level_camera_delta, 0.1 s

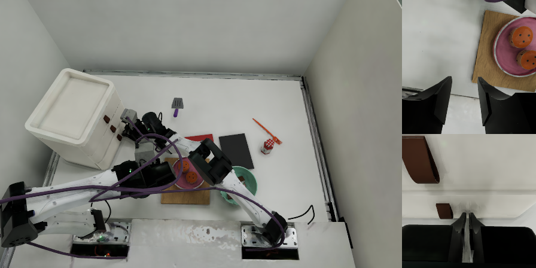R -319 932 498, -95 22 23, 24 2 97, 3. L -162 823 254, -9 82 57, 99 -1 16, 41. Camera 963, 2 88 47, 100 -2 0

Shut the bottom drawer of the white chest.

R489477498504499507501 L500500500500500500501
